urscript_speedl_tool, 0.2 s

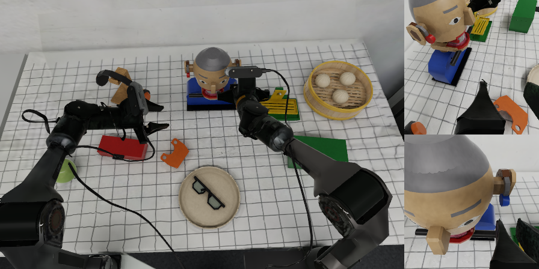R 93 661 482, -4 56 83, 100 1 4, 19. L -132 650 371, 76 56 32, 30 14 -94, 49. Camera 857, -3 90 44, 100 3 0

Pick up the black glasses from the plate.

speedl(in_tool([-0.031, -0.005, -0.055, 0.01, 0.01, -0.01]), a=5) # right
rq_move(207) # right
speedl(in_tool([0.002, 0.090, 0.082, -0.37, -0.16, 0.24]), a=5) # left
rq_move(128) # left
